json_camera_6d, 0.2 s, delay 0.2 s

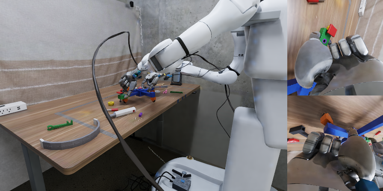R 19 -39 1142, -29 96 -5, 72 18 -67, 24, tips -48 -145 233, -46 -178 233, -20 -142 134, 1 -143 131, 21 -149 123. L -132 6 1002, -51 80 -31, -70 -18 69, 32, tips -66 145 219, -66 188 220, -32 149 122, -11 151 120, 9 157 112. Camera 329, 0 -96 -27
{"right": {"position": [0.019, -0.039, 1.142], "rotation": [0.626, 0.230, 0.745, 0.725, 0.180, -0.665], "gripper": 0.024, "thumb": [-0.048, -0.145, 0.233], "index": [-0.046, -0.178, 0.233], "middle": [-0.020, -0.142, 0.134], "ring": [0.001, -0.143, 0.131], "little": [0.021, -0.149, 0.123]}, "left": {"position": [-0.132, 0.006, 1.002], "rotation": [-0.494, -0.569, -0.657, -0.703, -0.184, 0.687], "gripper": 0.032, "thumb": [-0.066, 0.145, 0.219], "index": [-0.066, 0.188, 0.220], "middle": [-0.032, 0.149, 0.122], "ring": [-0.011, 0.151, 0.120], "little": [0.009, 0.157, 0.112]}}

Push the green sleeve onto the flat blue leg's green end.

{"right": {"position": [0.020, -0.039, 1.142], "rotation": [0.625, 0.234, 0.745, 0.726, 0.179, -0.664], "gripper": 0.000, "thumb": [-0.048, -0.145, 0.233], "index": [-0.046, -0.177, 0.233], "middle": [-0.020, -0.142, 0.134], "ring": [0.001, -0.143, 0.131], "little": [0.021, -0.149, 0.123]}, "left": {"position": [-0.129, 0.004, 1.006], "rotation": [-0.493, -0.568, -0.659, -0.703, -0.186, 0.687], "gripper": 0.000, "thumb": [-0.066, 0.145, 0.219], "index": [-0.066, 0.188, 0.220], "middle": [-0.032, 0.149, 0.122], "ring": [-0.011, 0.151, 0.120], "little": [0.009, 0.157, 0.112]}}
